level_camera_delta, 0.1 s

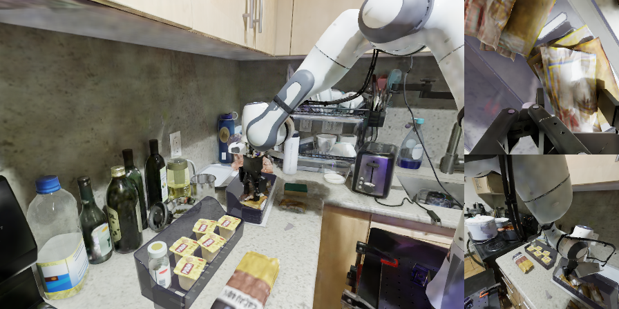R 75 432 832, -1 100 1, 55 1 -84, 60. Camera 487, 0 31 95, 100 -1 0

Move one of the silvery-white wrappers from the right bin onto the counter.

R501499499499500500459
